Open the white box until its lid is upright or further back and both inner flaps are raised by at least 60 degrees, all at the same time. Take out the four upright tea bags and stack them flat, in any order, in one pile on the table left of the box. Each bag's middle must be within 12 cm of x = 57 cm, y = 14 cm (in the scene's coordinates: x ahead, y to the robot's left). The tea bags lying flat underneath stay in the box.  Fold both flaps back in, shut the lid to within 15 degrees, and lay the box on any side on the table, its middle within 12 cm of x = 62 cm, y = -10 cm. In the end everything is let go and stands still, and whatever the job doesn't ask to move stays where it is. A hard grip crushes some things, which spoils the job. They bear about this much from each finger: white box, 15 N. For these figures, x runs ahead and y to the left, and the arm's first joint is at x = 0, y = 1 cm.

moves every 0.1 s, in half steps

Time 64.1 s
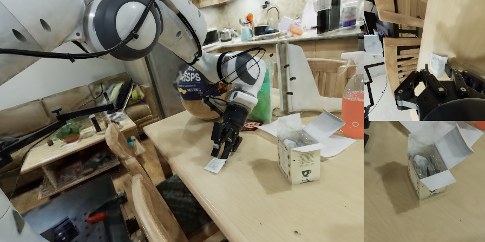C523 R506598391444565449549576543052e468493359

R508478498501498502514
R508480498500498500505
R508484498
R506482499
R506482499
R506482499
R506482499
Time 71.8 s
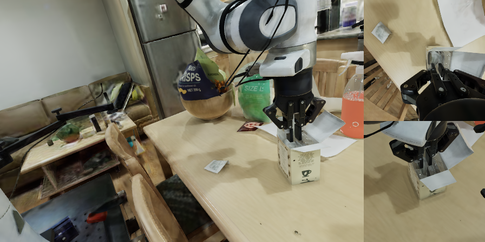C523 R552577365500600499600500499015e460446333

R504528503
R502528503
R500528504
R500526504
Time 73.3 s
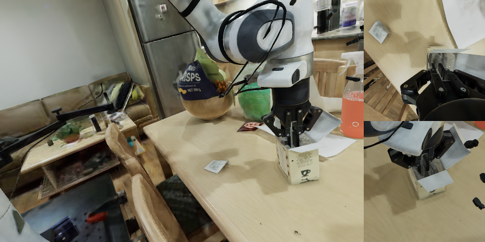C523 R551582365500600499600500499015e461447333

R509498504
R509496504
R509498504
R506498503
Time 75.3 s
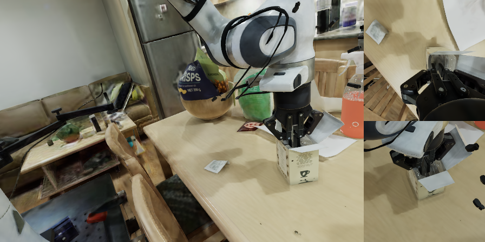C523 R552585365499600499600501499015e462449334

R503506501
R503502501
R504500503
R504498503
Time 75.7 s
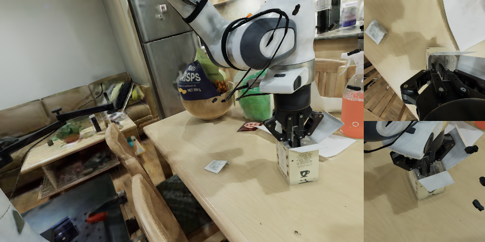C523 R552585365500600499600500499015e463450334

hold
hold
hold
R500500500502500499485
R500500500502500499485
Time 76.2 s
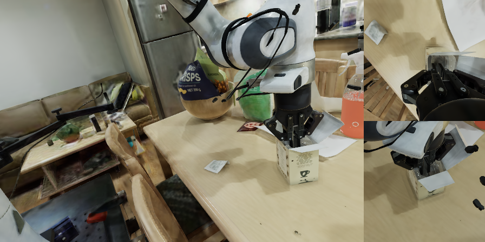C523 R552585366500600499600500499009e463450334

R500502500500500500487
R499502498500500500494
R499502498500500500494
R499500498500500500494
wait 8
R497486499
R496474497
R496444497
R494416497
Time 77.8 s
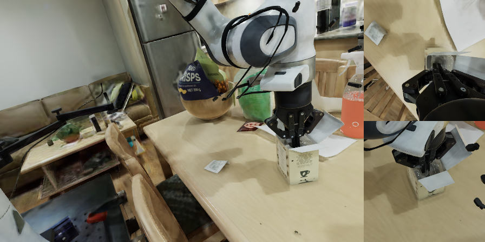C523 R553583366501600500600499499006e462448334

R491392496
R483378494
R472374495496496509494
R464378497495492512494
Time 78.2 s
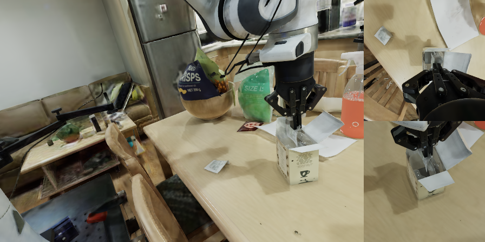C523 R554567367501600501600499499006e457443332

R449408503490482524494
R439436509485474531494
R431470516482468538494
R432492522480464539494
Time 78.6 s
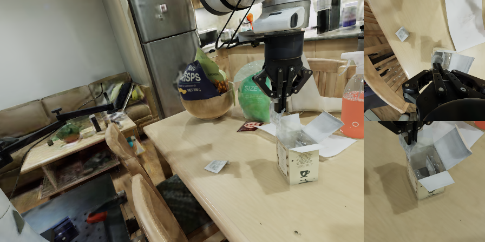C523 R545558370487599496599513509006e454440332

R434514526480462539494
R435530527480462539494
R438544528480464539494
R441550529479466537494
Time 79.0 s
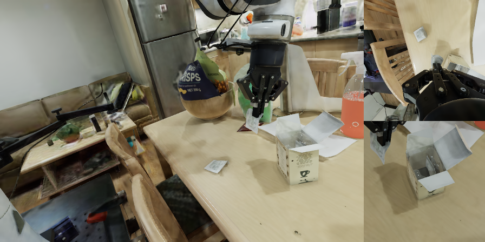C523 R533562376470595486592532524006e457445337

R456542520482472529494
R458542519483472528494
R454540521483470530494
R462530514484474525494
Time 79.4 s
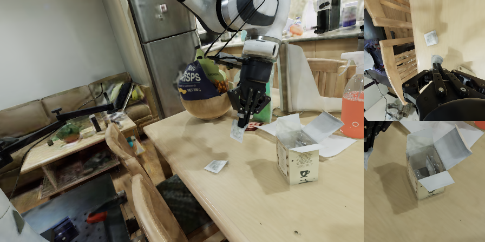C523 R524570381460588477582546533006e461453343

R460534518485472527494
R454536521483470528494
R463530516484474525494
R461534520482472526494
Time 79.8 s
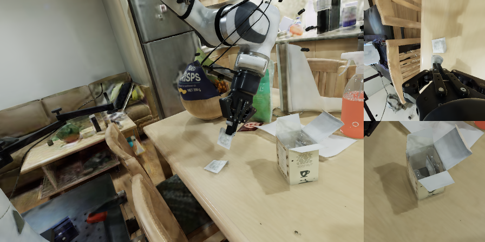C523 R516576386452581467571558540006e464462349

R457538522483472528494
R466532517484474525494
R469536518486476524494
R474536515487476521494
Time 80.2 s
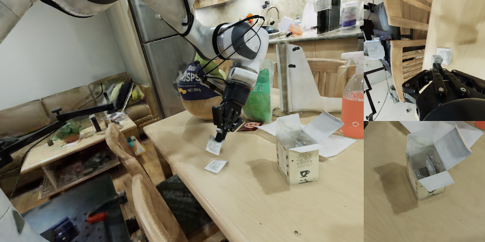C523 R508583391447573458558568544006e465473355

R483528507487480519494
R494526501489486513494
R503524496491490508494
R509512492493492504494
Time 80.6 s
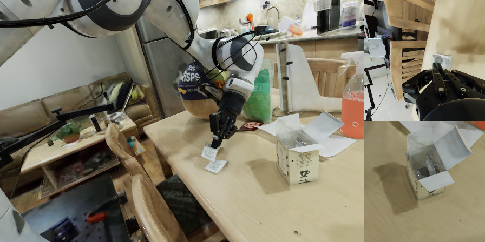C523 R505589393445569453552573546006e466481358

R510510490493494504494
R510506490495494503494
R509506488495494503494
R509502488494494501494
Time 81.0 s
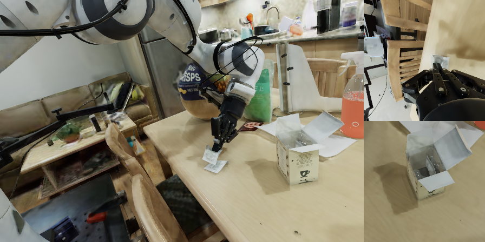C523 R505592393444568453551573546006e466485359

R509502488494494501494
R509504488494494501494
R509506488494496501494
R508508486494496501494
